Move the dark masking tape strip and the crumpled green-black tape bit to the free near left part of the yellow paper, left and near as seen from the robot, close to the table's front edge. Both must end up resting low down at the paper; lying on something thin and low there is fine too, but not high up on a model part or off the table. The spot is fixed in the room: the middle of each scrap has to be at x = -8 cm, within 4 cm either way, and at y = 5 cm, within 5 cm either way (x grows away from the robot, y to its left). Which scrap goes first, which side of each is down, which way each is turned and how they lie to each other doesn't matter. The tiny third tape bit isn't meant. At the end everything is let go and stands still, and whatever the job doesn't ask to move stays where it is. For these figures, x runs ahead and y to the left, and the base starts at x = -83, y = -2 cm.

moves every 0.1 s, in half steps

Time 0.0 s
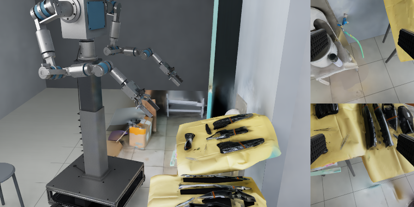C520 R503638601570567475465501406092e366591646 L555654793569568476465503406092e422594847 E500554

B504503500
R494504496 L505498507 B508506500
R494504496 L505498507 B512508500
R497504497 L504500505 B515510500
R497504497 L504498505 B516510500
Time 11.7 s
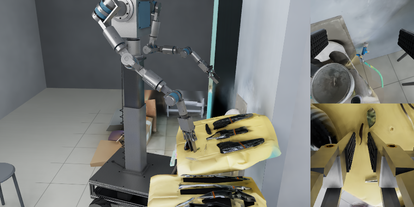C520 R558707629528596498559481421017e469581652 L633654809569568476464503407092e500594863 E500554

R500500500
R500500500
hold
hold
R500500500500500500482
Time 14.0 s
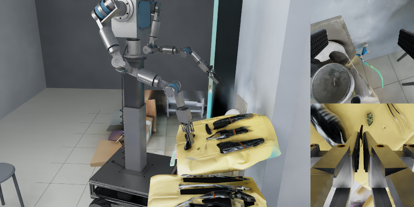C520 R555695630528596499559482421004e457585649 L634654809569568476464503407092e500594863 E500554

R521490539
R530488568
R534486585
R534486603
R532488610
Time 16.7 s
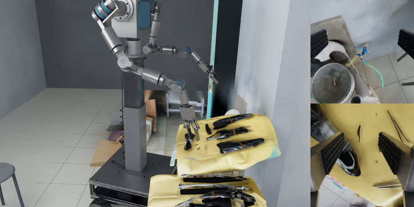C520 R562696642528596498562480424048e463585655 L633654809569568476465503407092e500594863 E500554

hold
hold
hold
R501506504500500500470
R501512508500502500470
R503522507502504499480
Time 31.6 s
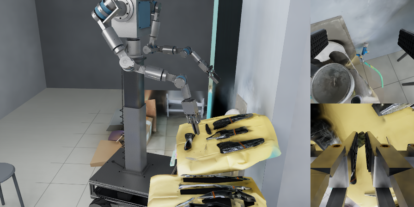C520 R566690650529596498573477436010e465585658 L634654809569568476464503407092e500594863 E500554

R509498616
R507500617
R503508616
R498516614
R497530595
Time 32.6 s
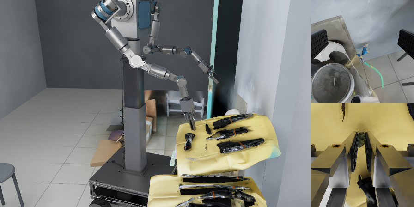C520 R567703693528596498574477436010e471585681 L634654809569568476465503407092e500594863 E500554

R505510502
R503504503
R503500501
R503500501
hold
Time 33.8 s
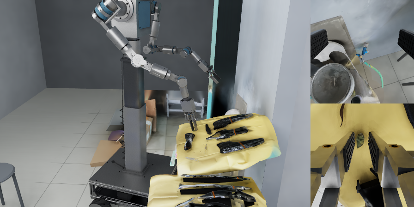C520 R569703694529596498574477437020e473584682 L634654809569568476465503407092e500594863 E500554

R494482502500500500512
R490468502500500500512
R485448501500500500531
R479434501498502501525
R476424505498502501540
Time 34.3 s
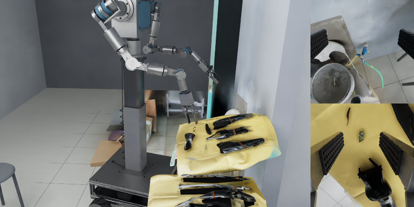C520 R565690695529596498574477437056e465588679 L634654809569568476465503407092e500594863 E500554

R475418507501500502530
R479428506501500502523
R483438506498500501510
R487460505498500501505
R493474503
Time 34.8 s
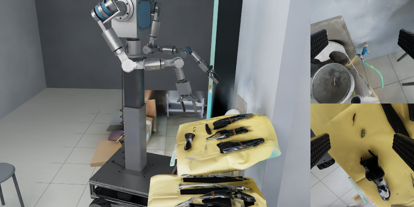C520 R561674697528596498574477437084e460589678 L634654809569568476465503407092e500594863 E500554

R496488500
hold
hold
hold
hold
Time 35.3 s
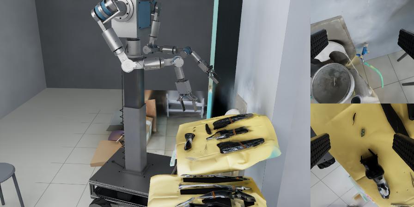C520 R560673697528596498574477437084e460590678 L634654809569568476465503407092e500594863 E500554

hold
hold
hold
hold
hold
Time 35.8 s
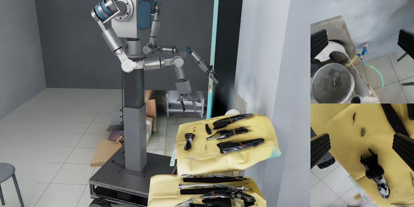C520 R560673697528596498574477437084e460590678 L634654809569568476465503407092e500594863 E500554

hold
hold
hold
hold
hold
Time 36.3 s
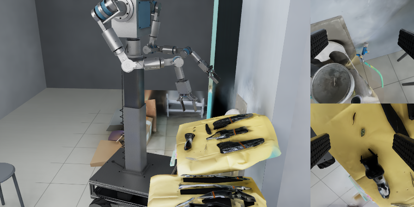C520 R560673697528596498574477437084e460590678 L634654809569568476465503407092e500594863 E500554

done
